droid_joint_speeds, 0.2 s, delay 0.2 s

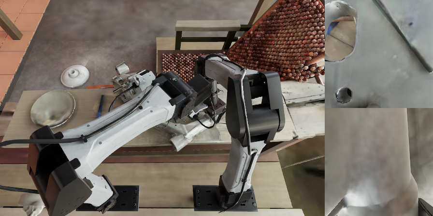R joints 10 117 82 -76 12 -105, 292 -186 37, -32 -26 -91, 83 40 -40, 56. L joints -50 93 81 -80 -43 -87, 267 61 195, 51 45 -73, 62 -79 -6, 71. Camera -7 6 696, 46 1 -89, 0 -100 -1

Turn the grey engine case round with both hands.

[0.01, 0.02, 0.02, -0.01, 0.01, 0.02, 0.12, 0.00, 0.00, 0.00, 0.00, 0.00, 0.00, 0.00]
